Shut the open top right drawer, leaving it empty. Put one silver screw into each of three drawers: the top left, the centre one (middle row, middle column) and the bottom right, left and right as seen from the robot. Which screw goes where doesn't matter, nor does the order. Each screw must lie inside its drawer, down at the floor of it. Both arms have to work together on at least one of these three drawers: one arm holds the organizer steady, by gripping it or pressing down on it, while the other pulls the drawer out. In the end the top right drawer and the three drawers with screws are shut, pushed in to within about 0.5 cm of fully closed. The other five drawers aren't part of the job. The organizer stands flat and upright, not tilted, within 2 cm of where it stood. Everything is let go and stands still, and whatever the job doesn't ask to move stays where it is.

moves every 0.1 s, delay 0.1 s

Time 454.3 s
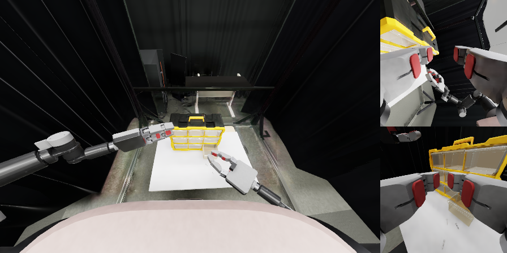C549 R532660332427512568569506572027e614619208 L473615348589508545520405477061e343586260 E500548

R503498501502500500500
R503499500
R502499500501499499500
R502498500
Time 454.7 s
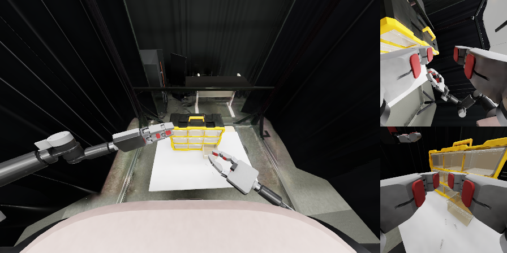C549 R533660332427511568568505573028e613619209 L473615348589508545520405477061e343586260 E500548

R502498501501500500500
R502499500502500500500e495501501
R502499500
R502499501
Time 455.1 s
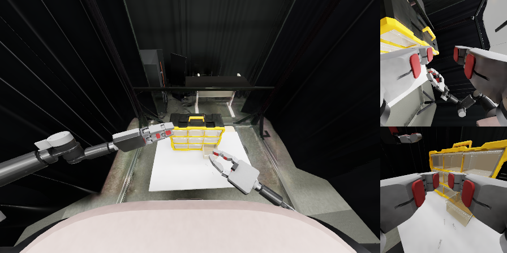C549 R534660332427510568568503573027e613620209 L473615348589508545520405477061e343586260 E500548

R502498501
R502498500501499499500
R502498500
R502499501e496501501
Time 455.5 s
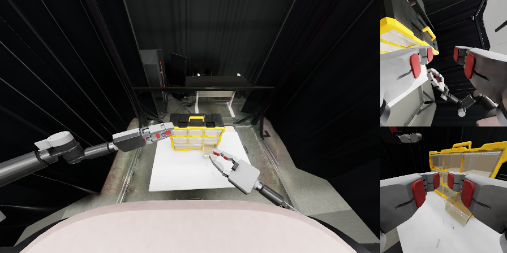C549 R535659333427510567568502574027e613620209 L473615348589508545520405477061e343586260 E500548

R501499500e494501501
hold
hold
hold
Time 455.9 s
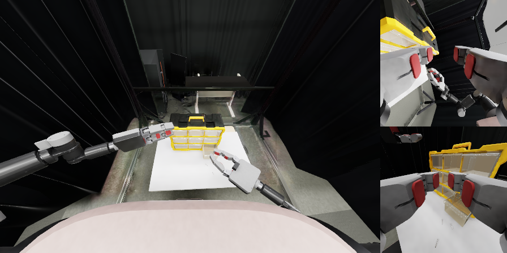C549 R535659333426510567567501574028e613620209 L473615348589508545520405477061e343586260 E500548

hold
hold
hold
hold
